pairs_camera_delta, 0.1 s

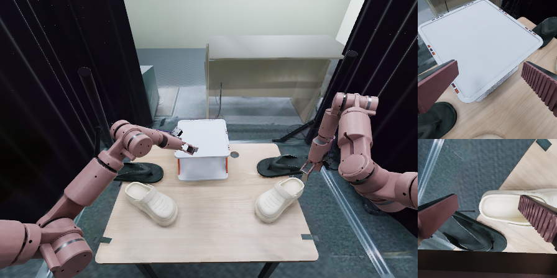R 410 148 800, 6 79 60, -81 39 -43, 81. L -81 24 808, 44 14 89, 79 41 -46, 81. Base. Camera 789, 0 -74 -68

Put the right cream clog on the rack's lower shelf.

R: position x=+0 y=+0 z=+0 | L: position x=+0 y=+0 z=+0 rotation rx=+0.0 ry=+0.1 rz=-0.1 | base forward=+10 left=+0 turn_left=+0.0
